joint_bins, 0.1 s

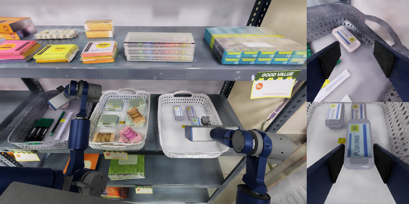R joints -86 118 69 -126 -28 93 -7, 525 -118 52, 67 11 -74, 16 -99 0, 44. L joints -116 -116 89 -103 64 86 -45, 597 526 77, 46 64 -62, 86 -49 13, 56. Torso joints 488. Base. Head 10 42. Camera 115 11 552, 74 11 -67, 15 -99 0

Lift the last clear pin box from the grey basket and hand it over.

128 128 128 128 128 128 128 0 102 136 113 173 132 140 87 168 128 128 128 128 128 128
